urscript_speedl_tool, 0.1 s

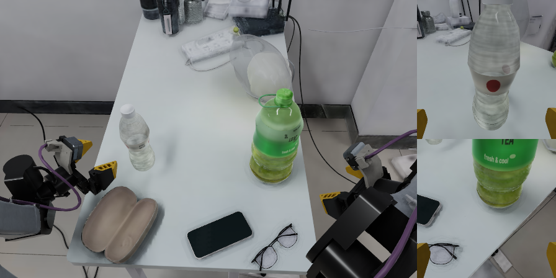R 257 630 380, -58 57 59, 72 2 69, 93. L -287 664 493, 65 11 75, 76 -4 -65, 92. Camera 806, -2 78 63, 100 3 0

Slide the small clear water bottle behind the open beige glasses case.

speedl(in_tool([0.000, 0.000, 0.000, 0.00, 0.00, 0.00]), a=5) # right
rq_move(0) # right
speedl(in_tool([0.041, -0.032, -0.121, 0.29, -0.09, 0.01]), a=5) # left
rq_move(0) # left
